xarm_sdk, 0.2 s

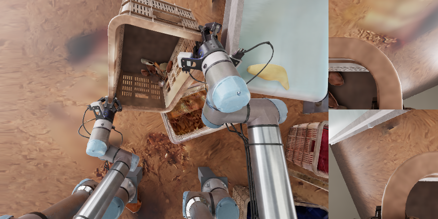R 737 -140 807, 86 11 -50, -50 37 -78, 24. L 576 290 546, 86 1 -50, 18 93 33, 24. Camera 421 -38 1290, 10 6 -99, -2 -100 -6
right.set_servo_cartesian([736.6, -139.7, 807.5, -122.5, 21.8, -96.1])
right.set_gripper_position(232)
left.set_servo_cartesian([575.7, 289.9, 546.3, 146.6, 52.8, 141.3])
left.set_gripper_position(230)

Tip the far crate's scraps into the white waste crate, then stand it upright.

right.set_servo_cartesian([748.0, -200.2, 815.8, -114.0, 19.0, -85.9])
right.set_gripper_position(0)
left.set_servo_cartesian([574.8, 196.0, 513.1, 140.8, 61.2, 143.4])
left.set_gripper_position(4)
